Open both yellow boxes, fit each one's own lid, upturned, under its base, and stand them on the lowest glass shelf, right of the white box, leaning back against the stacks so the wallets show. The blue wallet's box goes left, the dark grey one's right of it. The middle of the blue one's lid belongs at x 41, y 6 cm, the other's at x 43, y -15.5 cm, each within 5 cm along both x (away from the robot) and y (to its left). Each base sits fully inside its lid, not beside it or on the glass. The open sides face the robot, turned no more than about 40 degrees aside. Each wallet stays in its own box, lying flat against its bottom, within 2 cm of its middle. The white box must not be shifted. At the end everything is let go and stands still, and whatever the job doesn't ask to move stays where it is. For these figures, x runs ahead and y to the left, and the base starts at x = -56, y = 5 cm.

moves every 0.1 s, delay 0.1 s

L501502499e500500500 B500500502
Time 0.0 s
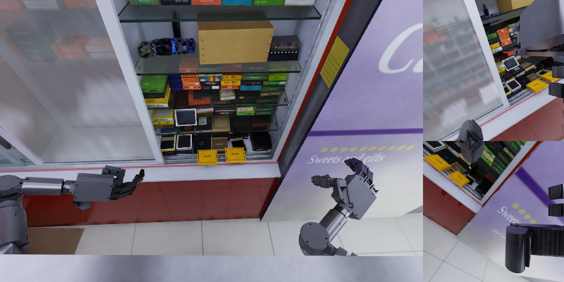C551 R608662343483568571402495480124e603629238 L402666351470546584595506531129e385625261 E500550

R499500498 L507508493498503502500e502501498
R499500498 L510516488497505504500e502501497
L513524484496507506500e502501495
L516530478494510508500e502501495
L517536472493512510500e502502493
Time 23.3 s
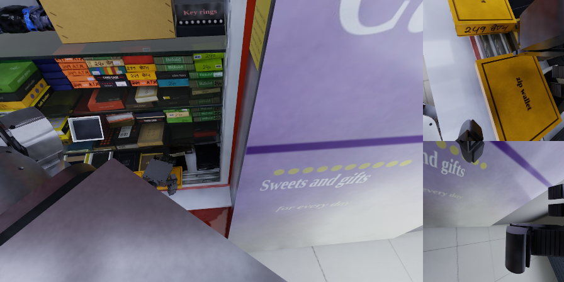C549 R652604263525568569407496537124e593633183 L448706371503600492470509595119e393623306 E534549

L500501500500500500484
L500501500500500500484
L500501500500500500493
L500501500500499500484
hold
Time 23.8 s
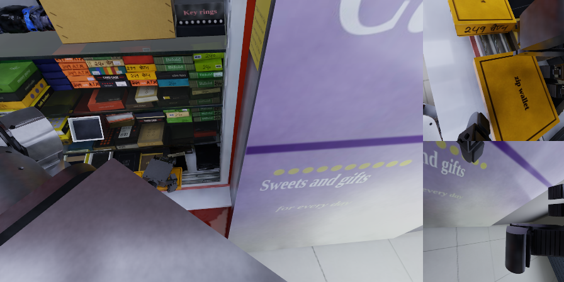C549 R652604263525568569407496537124e593633183 L448706371503600492470509595098e392623306 E534549

hold
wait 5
L494500498
L489500496
L489501497500499501500
L489500497
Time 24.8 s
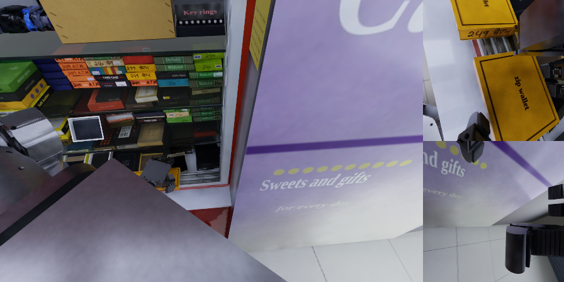C549 R652604263525568569407496537124e593633183 L445706370503600492469509595098e390623305 E534549

L489500496500499500500
L490501496
L491500497
L491500497500499500500
L491500497
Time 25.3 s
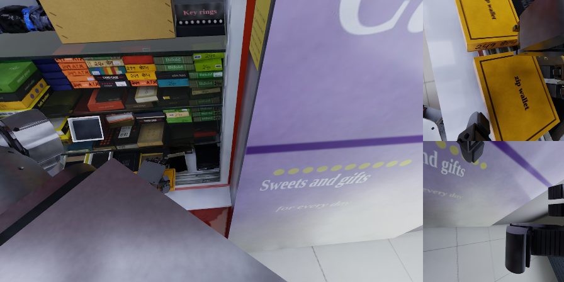C549 R652604263525568569407496537124e593633183 L440706368503600492468509594098e387621305 E534549

L492500498
L496501499
hold
L500494500
L500488500
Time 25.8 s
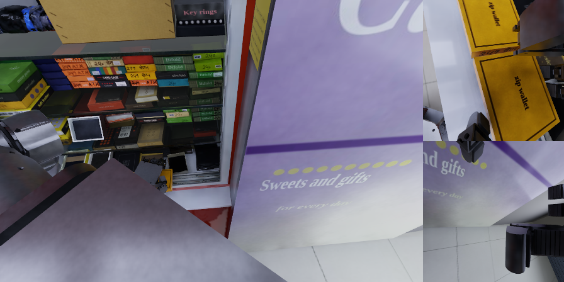C549 R652604263525568569407496537124e593633183 L438705367503600492467509594098e385620305 E534549

L500491500
L500491500
L500488500
L500491500
L499497500
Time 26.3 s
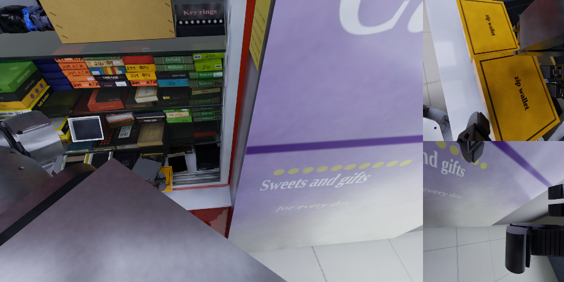C549 R652604263525568569407496537124e593633183 L438699367503600492467508594098e382618306 E534549

hold
hold
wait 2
L507497489500499498500e502503494
L522487464497497493500e502505483
L532475440494495489500e501506473
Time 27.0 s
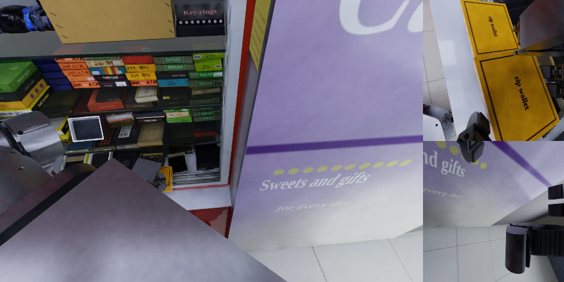C549 R652604263525568569407496537124e593633183 L440697363506599491466510594098e382618304 E534549

L532467431491492487500e502505467
L523467440490491488500e502503470
L512478462493493492500e502502480
L504492486497497497500e501501492
L501499498
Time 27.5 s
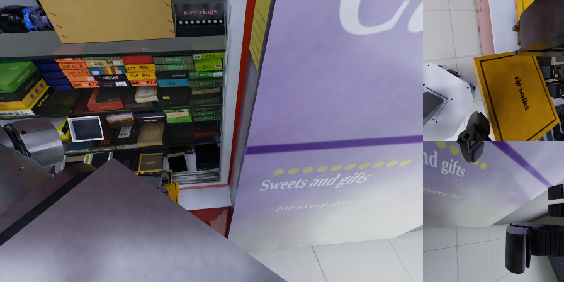C549 R652604263525568569407496537124e593633183 L452683335525595480459530586098e383620291 E534549

hold
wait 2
L505503497499498498500e503503497
L520509489494494491500e514508491
L540516480487488483500e527513484
L560518471481483476500e540516479
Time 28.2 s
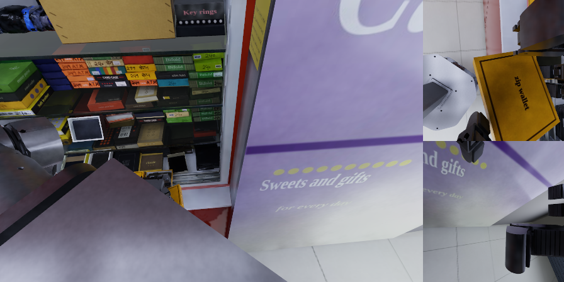C549 R652604263525568569407496537124e593633183 L458685332536590476456539581098e388622288 E534549

L578513464476480470500e551515476
L593502461473477467500e560512473
L602489461472475466500e566506474
L602476464471475467500e565500478
L597465468472477469500e561494481
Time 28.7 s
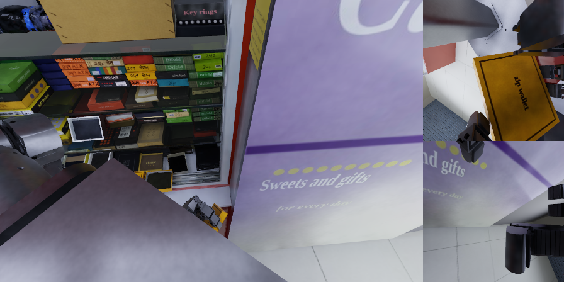C549 R652604263525568569407496537124e593633183 L504686313588538472471590532098e416627276 E534549

L583461474475480473500e552490485
L562465481480485480500e539490489
L536477489488492489500e523493494
L513492496496498496500e508498498
L503499500
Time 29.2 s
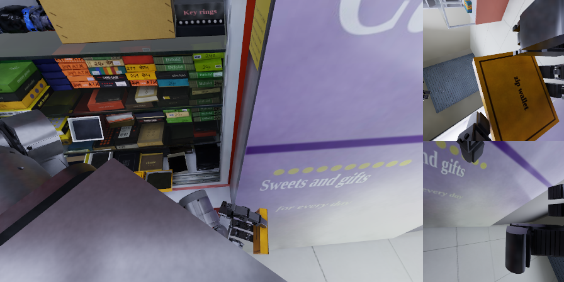C549 R652604263525568569407496537124e593633182 L538670303600495493504600494098e437624269 E534549

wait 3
R498503502500499501500e499501499
R494511507500497503500e497501498
R487521514500494505500e495501496
R479531520499491508500e492502494
R471540524499488512500e489502492
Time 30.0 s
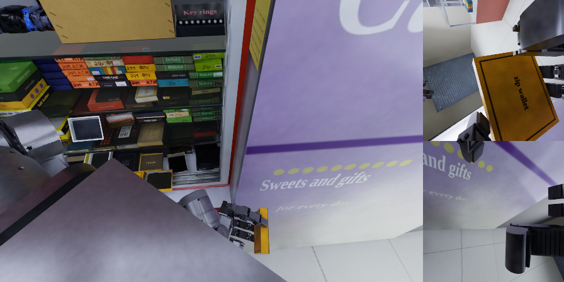C549 R647611268513569571405488529124e591633181 L538670303600495493504600494098e438624269 E534549

R463548526500487516500e487502491
R455554525501486518500e485501490
R447559523501486522500e483501487
R439561518501487525500e482500489
R431560514501488528500e482499487
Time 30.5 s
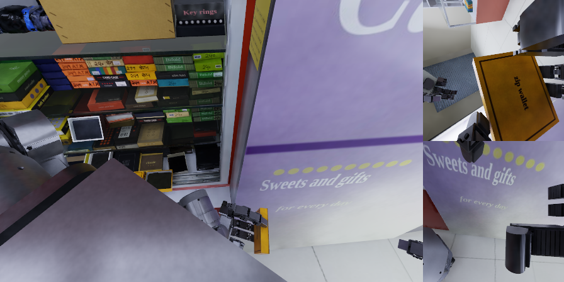C549 R621640281469564571412453504124e583633175 L538670303600495493504600494098e438624269 E534549

R427557508501490530500e481499488
R425552502502493532500e481498487
R424546497501496533500e481497487
R426538494500498533500e481496488
R429530491500500533500e482496488
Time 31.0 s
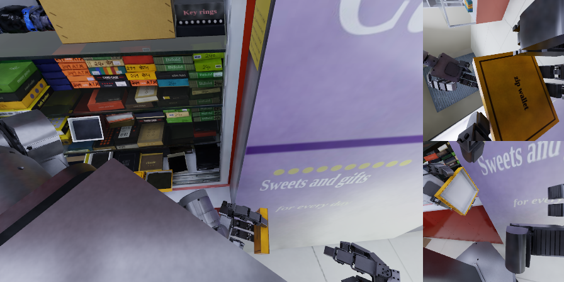C549 R581666282432530567455411494124e573631169 L538670303600495493504600494098e438624269 E534549

R434523489500502532500e484496488
R442516489499504530500e485496490
R451511489498505527500e487496492
R459508491498505523500e489496493
R468505493498505518500e491497495
